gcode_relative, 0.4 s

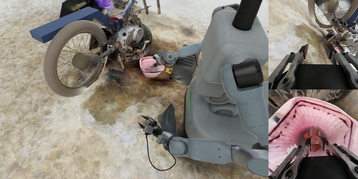R 351 -419 75, 43 -37 -82, -65 -76 0, 27. L 355 213 201, 77 -54 -34, -21 -72 66, 52. Camera 304 670 1151, 12 -58 -80, -98 -21 0

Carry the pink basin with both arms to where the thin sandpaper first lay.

T1 G91 G1 X-1.1 Y4.7 Z12.8 A0.0 B-0.3 C-0.2 S28.0
T2 G91 G1 X0.0 Y0.0 Z0.0 A0.0 B0.0 C0.0 S51.6
